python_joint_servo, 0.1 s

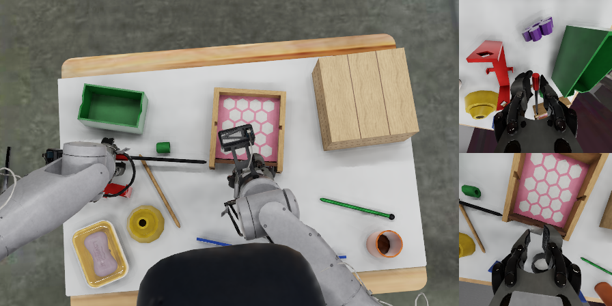R joints -83 -81 54 -100 -86 28 64, 371 -61 74, 49 9 -87, 17 -98 0, 24. L joints 30 -47 1 -85 -108 29 40, 418 229 46, 26 -4 -97, 96 -13 26, 13. Camera 186 -9 1345, 17 -1 -99, -8 -100 0
right.servo_j([-1.451, -1.407, 0.937, -1.753, -1.507, 0.489, 1.120])
right.gripper.move(0.024)
left.servo_j([0.530, -0.817, 0.022, -1.488, -1.892, 0.513, 0.698])
left.gripper.move(0.013)

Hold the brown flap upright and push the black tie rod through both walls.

right.servo_j([-1.431, -1.410, 0.946, -1.740, -1.497, 0.479, 1.128])
right.gripper.move(0.013)
left.gripper.move(0.000)
